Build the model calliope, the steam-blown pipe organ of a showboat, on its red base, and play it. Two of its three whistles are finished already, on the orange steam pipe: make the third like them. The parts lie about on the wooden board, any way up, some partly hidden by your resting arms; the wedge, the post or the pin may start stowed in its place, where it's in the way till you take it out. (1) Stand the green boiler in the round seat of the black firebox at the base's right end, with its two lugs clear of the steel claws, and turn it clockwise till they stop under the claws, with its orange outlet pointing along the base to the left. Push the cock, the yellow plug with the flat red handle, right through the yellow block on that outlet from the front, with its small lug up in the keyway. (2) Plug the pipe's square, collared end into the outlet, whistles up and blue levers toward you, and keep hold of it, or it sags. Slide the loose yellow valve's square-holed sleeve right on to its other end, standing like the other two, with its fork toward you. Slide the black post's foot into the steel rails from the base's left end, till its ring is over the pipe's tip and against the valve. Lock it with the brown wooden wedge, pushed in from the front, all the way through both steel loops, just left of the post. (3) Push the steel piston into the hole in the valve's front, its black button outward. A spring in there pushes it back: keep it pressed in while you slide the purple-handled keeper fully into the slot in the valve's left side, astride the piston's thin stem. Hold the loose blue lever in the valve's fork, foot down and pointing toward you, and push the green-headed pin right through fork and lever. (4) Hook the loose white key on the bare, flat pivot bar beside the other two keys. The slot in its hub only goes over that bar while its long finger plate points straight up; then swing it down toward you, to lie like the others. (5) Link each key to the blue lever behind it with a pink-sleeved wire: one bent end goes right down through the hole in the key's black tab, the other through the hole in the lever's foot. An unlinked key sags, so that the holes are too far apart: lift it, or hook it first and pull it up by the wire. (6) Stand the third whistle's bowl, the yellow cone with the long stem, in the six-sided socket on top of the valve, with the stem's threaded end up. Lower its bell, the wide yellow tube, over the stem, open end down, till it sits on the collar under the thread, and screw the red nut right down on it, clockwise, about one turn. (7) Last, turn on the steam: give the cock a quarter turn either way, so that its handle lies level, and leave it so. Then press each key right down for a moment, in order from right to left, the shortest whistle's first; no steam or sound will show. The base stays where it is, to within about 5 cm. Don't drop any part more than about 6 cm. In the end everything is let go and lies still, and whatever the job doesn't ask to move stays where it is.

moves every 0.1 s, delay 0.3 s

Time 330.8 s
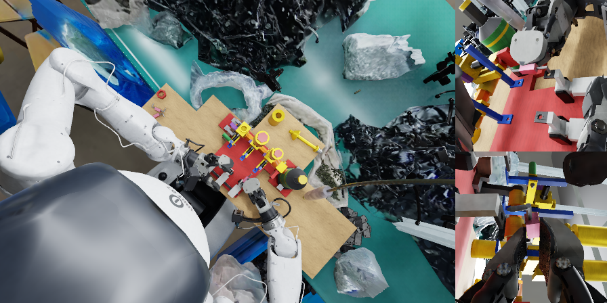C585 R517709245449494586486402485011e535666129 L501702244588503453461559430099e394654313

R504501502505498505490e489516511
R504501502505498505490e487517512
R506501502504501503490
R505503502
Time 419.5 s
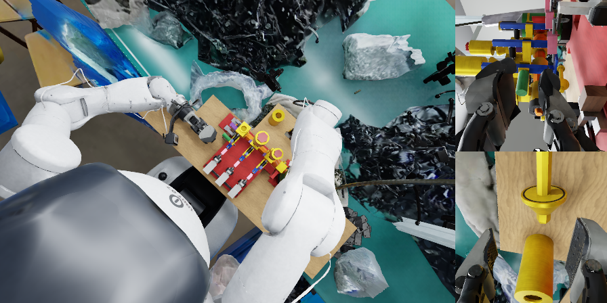C585 R565722288506600508444510418065e532606232 L488710278572497430501600498018e382668295

R503505496496499502500
R504504496496500502500e497514503
R504505497496500501500e495513504
R502503498
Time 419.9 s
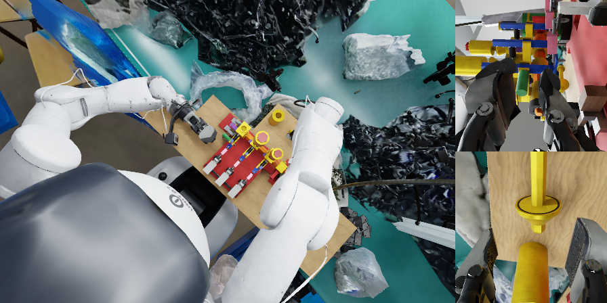C585 R566724287503600502445503416065e532611233 L488710278572497430501600498018e382668295

hold
hold
hold
R500507498500499500500
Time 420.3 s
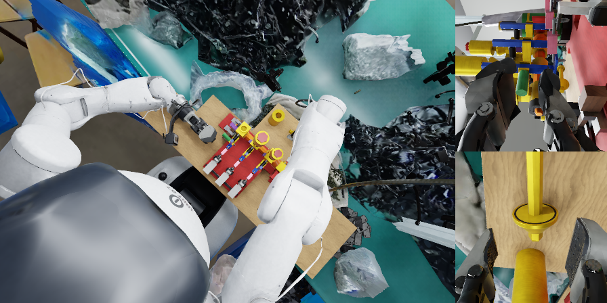C585 R567725286502600498446499416065e531615234 L488710278572497430501600498018e382668295

R500512497500498501500
R500511496
R502508498
R502508500
R501508499e493507504
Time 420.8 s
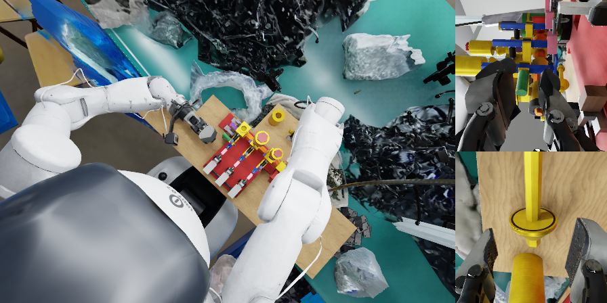C585 R567728285501600498447499415065e532617234 L488710278572497430501600498018e382668295

R501505499e492504504
R502504499
R501505500
R500506500
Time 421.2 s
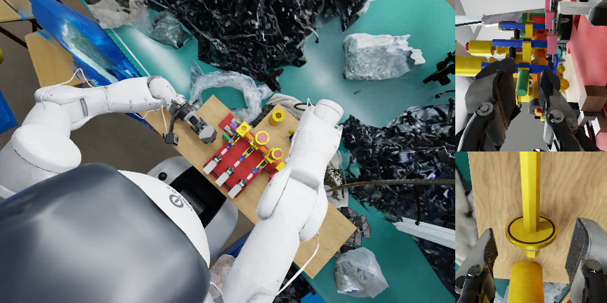C585 R567731285500600498447498415065e531620234 L488710278572497430501600498018e382668295

R501506500
R501504500
hold
hold
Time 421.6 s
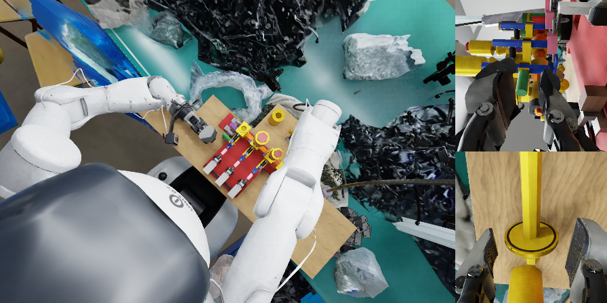C585 R567733285501600498447498415065e530622234 L488710278572497430501600498018e382668295

hold
R501500500500500499460
R501500500500500500460
R500500499500500500460
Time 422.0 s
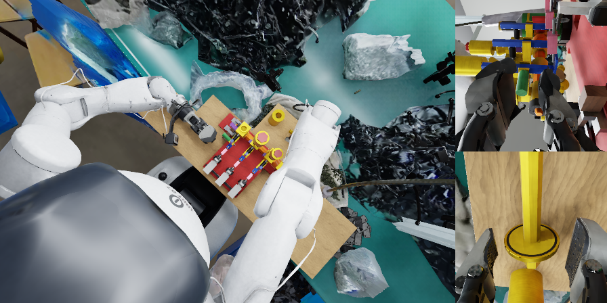C585 R567733285501600498447498415065e531623234 L488710278572497430501600498018e382668295

R500500500500500500460
R500500500500500500460
R500500500500500500460
hold
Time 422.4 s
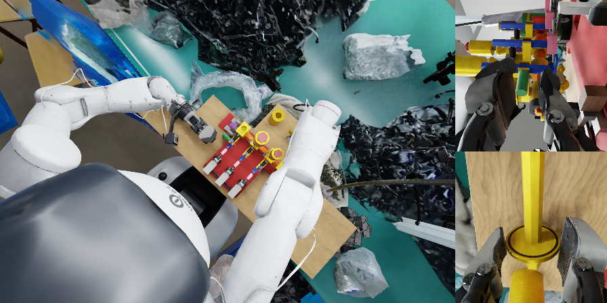C585 R567733285501600498447499415049e531623234 L488710278572497430501600498018e382668295

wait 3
R500493500 L500500500500500500510
R500486500 L500500500500500500510
R500481501 L500500500500500500506
R499480502
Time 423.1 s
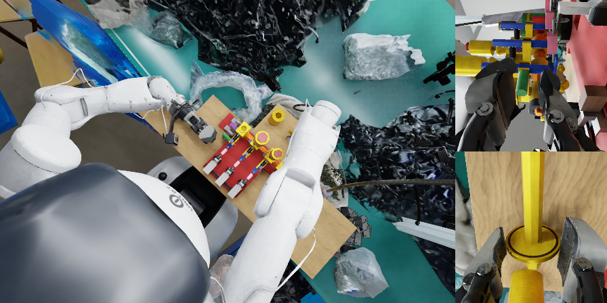C585 R567733284501600498447499415049e530622234 L488710278572497430501600498020e382668295

R500486504501502500490
R501491506502505500490
R501491509504509500490
R503488512505512500490
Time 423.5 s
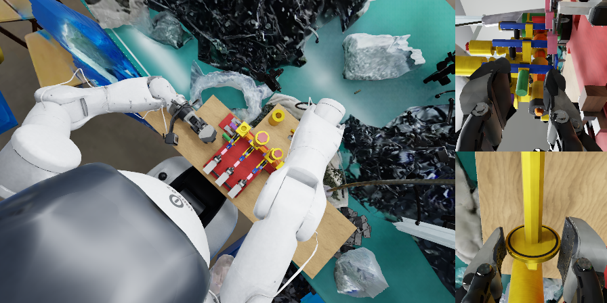C585 R567727285501600498446499416049e530617235 L488710278572497430501600498027e382668295

R504485516506515500490
R504484519507517500490
R504482521509517500490e513487491
R504481520509517500490e516486489
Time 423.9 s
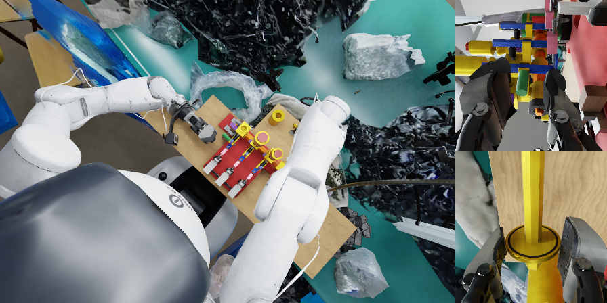C585 R568723288501600503434503425049e530614234 L488710278572497430501600498027e382668295

R501481520510517503490
R500481521510517503490
R503482519509517502490
R503482519510517502490
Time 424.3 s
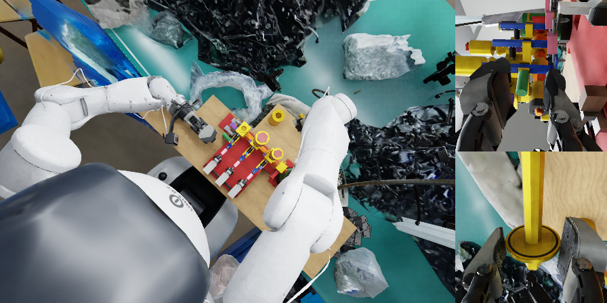C585 R570717296504599515418512444049e534609232 L488710278572497430501600498027e382668295

R502482519510516503490e510491491
R502482518510516504490e511492491
R500482520511516505490
R499483520511516505490
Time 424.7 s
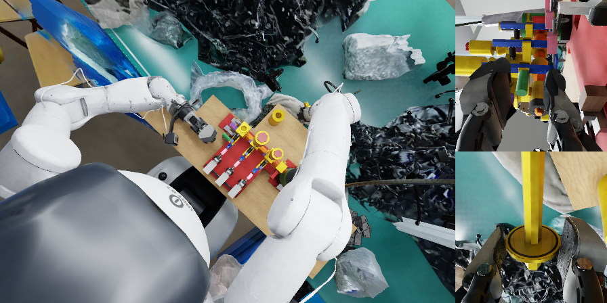C585 R571710304506596527406515468049e535605230 L488710278572497430501600498027e382668295

R499483520511515505490
R499483519510515506490
R498484518510515507490
R497485518510515508490
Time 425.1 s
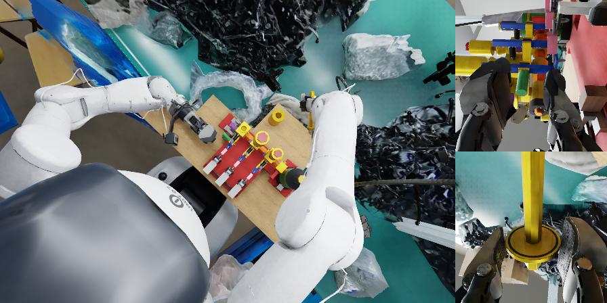C585 R572703312509591540401512494049e538603227 L488710278572497430501600498027e382668295

R496486518510515509490
R494486518510515509490e509501493
R492487517508514510490e509503494
R488489516508514512490
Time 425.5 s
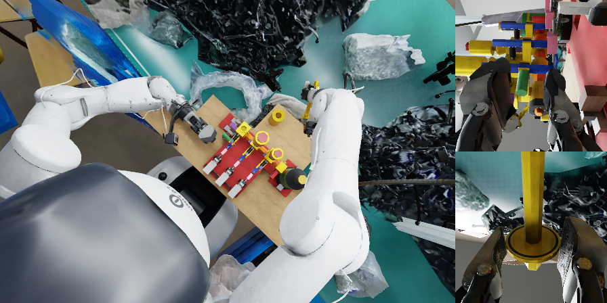C585 R572697319510586550402501517049e540602225 L488710278572497430501600498027e382668295

R487490515507514513490
R486491514505514513490
R483493513504514514490
R481493513503513514490
